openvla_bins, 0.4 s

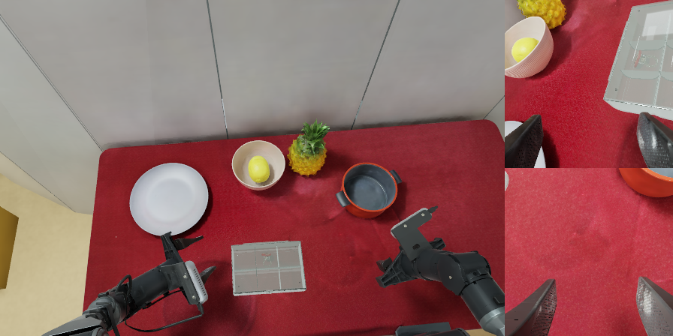R 315 201 869, -18 12 98, 86 -46 22, 59. L -112 201 903, 66 -28 69, 40 92 -2, 69. Camera 1024, -2 -45 -89

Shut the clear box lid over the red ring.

done
